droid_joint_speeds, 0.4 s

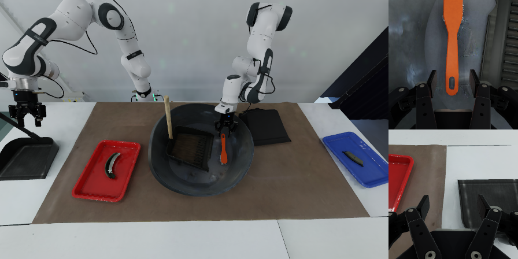R joints -41 1 -2 -121 61 145 -87, 541 -802 234, 75 1 -66, 1 -100 -1, 74. L joints -35 -3 6 -145 37 165 -55, 496 179 71, 44 -4 -90, -9 -100 0, 53. Camera 977 -40 803, -58 4 -81, 3 100 3

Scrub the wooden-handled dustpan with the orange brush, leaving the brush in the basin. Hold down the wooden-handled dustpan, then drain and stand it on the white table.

[0.74, -0.14, -0.11, -0.18, 0.03, 0.01, -0.06, 0.16, 0.00, 0.00, 0.00, 0.00, 0.00, 0.00, 0.00, 0.40]
